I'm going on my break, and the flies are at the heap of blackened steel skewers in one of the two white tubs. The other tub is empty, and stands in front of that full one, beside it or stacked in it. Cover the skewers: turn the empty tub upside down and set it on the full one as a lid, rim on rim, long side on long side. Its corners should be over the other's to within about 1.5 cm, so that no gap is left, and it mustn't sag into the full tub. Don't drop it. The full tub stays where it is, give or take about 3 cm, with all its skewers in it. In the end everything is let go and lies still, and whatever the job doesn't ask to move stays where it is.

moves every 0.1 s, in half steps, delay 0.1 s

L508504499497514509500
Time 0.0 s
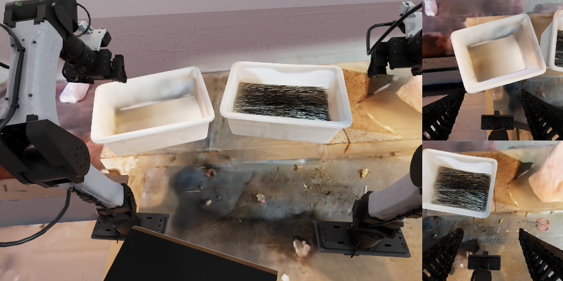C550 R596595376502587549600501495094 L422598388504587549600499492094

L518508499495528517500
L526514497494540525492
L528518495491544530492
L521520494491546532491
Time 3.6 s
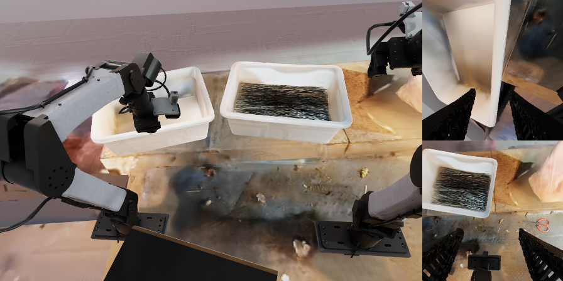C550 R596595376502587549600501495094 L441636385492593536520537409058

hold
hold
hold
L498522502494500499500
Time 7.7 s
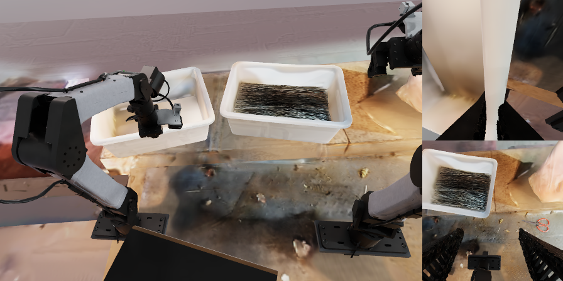C550 R596595376502587549600501495094 L440650385492597522518523404013

L500370524547496504490
L499358539556492504490
L498348547560490506490
L496346545562488505490
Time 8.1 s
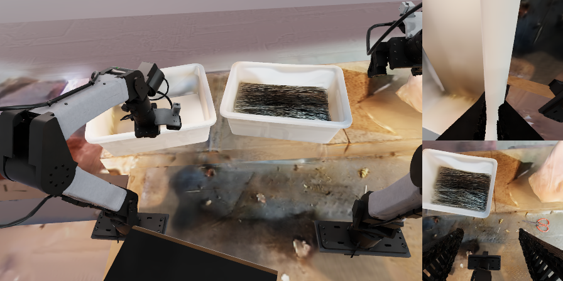C550 R596595376502587549600501495094 L441642380492596527514527405013

L493346540562488505490
L488372539556486504490
L487396541547486502490
L486416545541484501490
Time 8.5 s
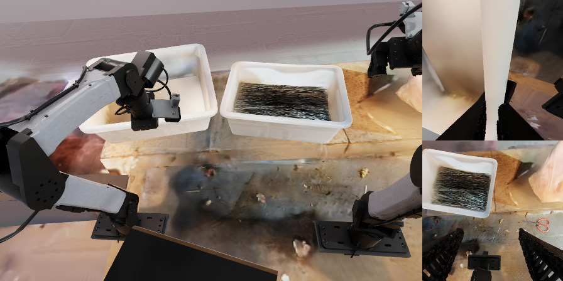C550 R596595376502587549600501495094 L442631379491592538512539408013

L488422545538486499490
L490420548540486499490
L493420552542486499490
L493424552540488499490
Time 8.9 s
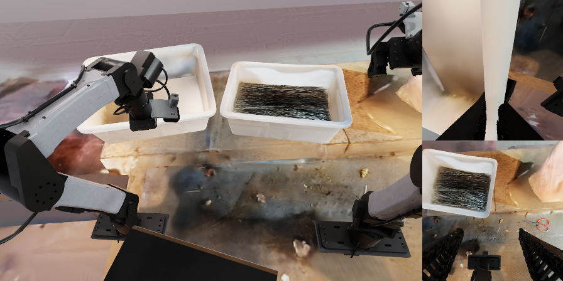C550 R596595376502587549600501495094 L442629379489592538513539409013

L493436544536490498490
L496456537526494499490
L501478528516496499490
L503492520508498501490
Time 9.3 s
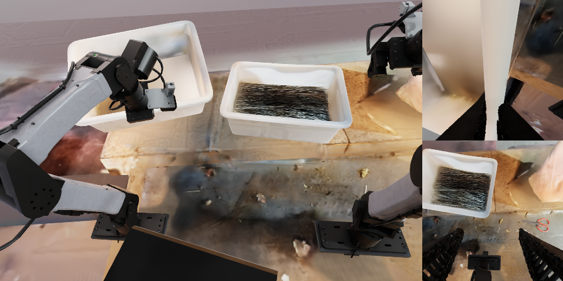C550 R596595376502587549600501495094 L440621383488586550517551416013

L504500511
L505502507
L505504505
L505504503
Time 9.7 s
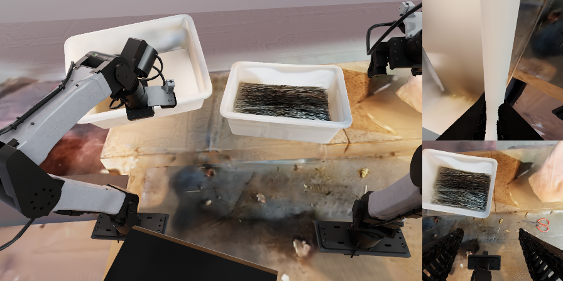C550 R596595376502587549600501495094 L440620384487584553518554418013

L503506504
L502506502
L500506502
hold
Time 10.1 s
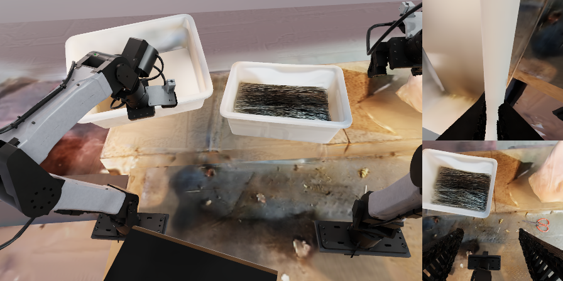C550 R596595376502587549600501495094 L441621385487584553517554418013

hold
hold
hold
R496512478506504499482 L523482506505498485490
R494526456510506498482 L547464514513496469490
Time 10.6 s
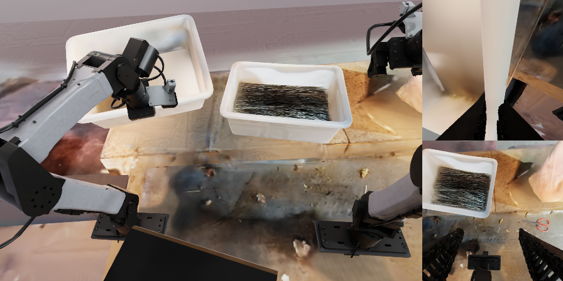C550 R596596376502587549600501495090 L441621385487584553518554418013

R495520458512506498490 L547464514513496469490
R495508458522508496481 L562452518515496461490
R498510464526510496481 L570448518516496454490
R501516471520510497490 L561458514512496461490
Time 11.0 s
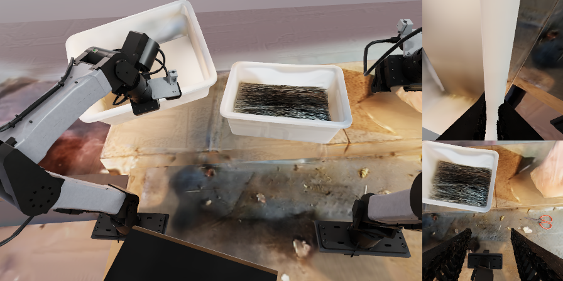C550 R594601367502586551600501494063 L446616387495581558526557422013

R501514471522512498481 L568452517512496455490
R501518473524512496481 L574448517512498451490
R502520477520512499490 L563456513509500460490
R500520476522512496480 L573446514512500455490
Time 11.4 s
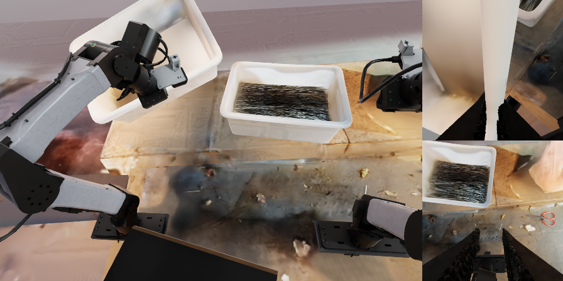C550 R593607360505583556599501490040 L454610389507578563540555427013

R504522477526512496480 L580440516514500451490
R505522481520512497489 L569446514511502457490
R502522479524512496484 L574440517512504455490
R503522481526512496484 L580434516514504451490
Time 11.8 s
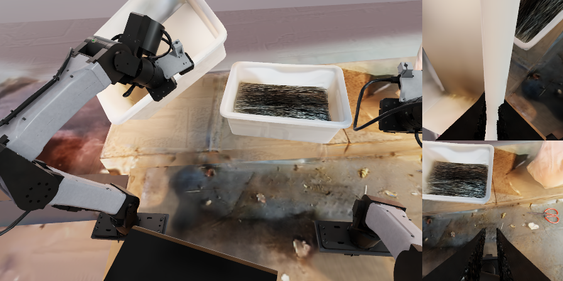C550 R591613353508578562599501486016 L462604391518572567553550431013

R504528487520512497494 L571440514513506457490
R508508497516510497500 L580432514514506453490
R510488510513508496500 L584426518514506451490
R510484512511506496500 L574432516513508457490
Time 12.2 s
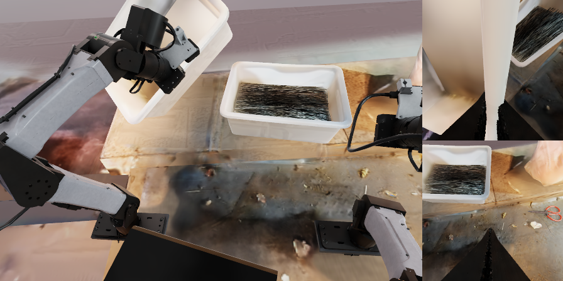C550 R591618350511574566598502482001 L471598393529565570565540436013

R510488510510504496500 L580426516514508455490
R508488509510504496500 L584420516516508453490
R508488509510502496500 L577426513515510457490
R505490507508502497500 L580420516518510454490
